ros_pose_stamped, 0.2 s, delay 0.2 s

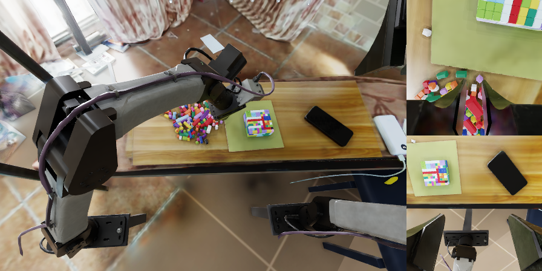R 273 -359 317, 49 -1 -87, -2 -100 0, 87. L 333 -97 44, 12 -51 -85, -98 -18 -3, 20. Camera 55 2 557, 37 -4 -93, -6 -100 3
right_pose: {position: {x: 0.2733, y: -0.3586, z: 0.3167}, orientation: {x: 0.968, y: -0.008, z: 0.252, w: 0.001}}
right_gripper: {position: 0.0870}
left_pose: {position: {x: 0.3332, y: -0.0971, z: 0.0441}, orientation: {x: 0.736, y: -0.621, z: 0.216, w: 0.162}}
left_gripper: {position: 0.0205}

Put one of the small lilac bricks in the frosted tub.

right_pose: {position: {x: 0.2732, y: -0.3586, z: 0.3168}, orientation: {x: 0.968, y: -0.008, z: 0.252, w: 0.001}}
left_pose: {position: {x: 0.3303, y: -0.0972, z: 0.0383}, orientation: {x: 0.736, y: -0.623, z: 0.208, w: 0.163}}
left_gripper: {position: 0.0210}
